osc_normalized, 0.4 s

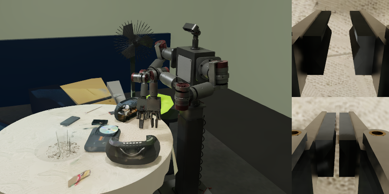R 382 58 19, 16 23 -96, 82 -57 0, 3. L 354 245 109, -7 -8 -99, -82 58 1, 15. Camera 930 1682 870, -32 -88 -34, -94 34 0

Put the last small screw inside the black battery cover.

[0.139, -0.066, 0.282, 0.031, -0.052, -0.086, 1.00, 0.000, 0.000, 0.000, 0.000, 0.000, 0.000, 0.62]
